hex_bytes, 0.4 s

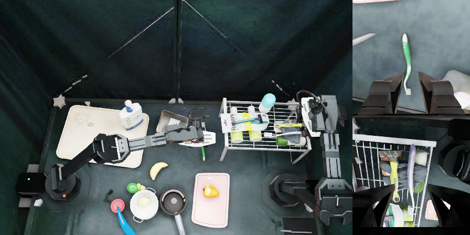R 481 1039 465, 1 100 -1, 5 -1 -100, 54. L 119 1243 479, 21 96 20, -98 20 4, 26. Camera 1304, 1 90 44, 100 -1 0

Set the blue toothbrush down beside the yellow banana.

8068009677F47FE7FB45C8367AF9498077FD7FD895
